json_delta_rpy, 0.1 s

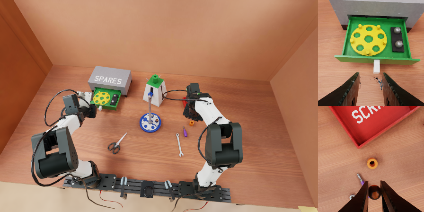R 353 -212 114, 25 -13 -96, -30 -95 5, 17. L 359 339 116, 75 -4 -66, -5 -100 0, 30. Camera -132 -47 920, 55 3 -83, 9 -100 2

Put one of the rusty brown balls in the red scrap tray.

{"right": {"position": {"x": 27.7, "y": -16.2, "z": -1.0}, "rotation": {"roll": 0.2, "pitch": -4.1, "yaw": 7.1}, "grip": 0.02}}
